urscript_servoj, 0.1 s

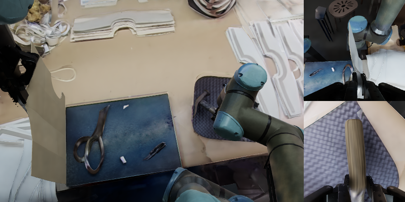R joints 54 -99 143 -134 -90 -77, 333 -317 53, 0 0 -100, -66 75 0, 32. L joints 67 -93 69 -43 -98 -15, 334 203 466, -44 3 -90, 8 100 0, 9. Camera 114 -23 899, 35 -6 -94, -18 -98 0
servoj([0.9385, -1.7339, 2.4923, -2.3390, -1.5715, -1.3462]) # right
rq_move(161) # right
servoj([1.1741, -1.6165, 1.2126, -0.7429, -1.7182, -0.2686]) # left
rq_move(229) # left

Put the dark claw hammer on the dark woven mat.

servoj([0.8492, -1.7552, 2.5188, -2.3458, -1.5723, -1.3371]) # right
rq_move(254) # right
rq_move(255) # left
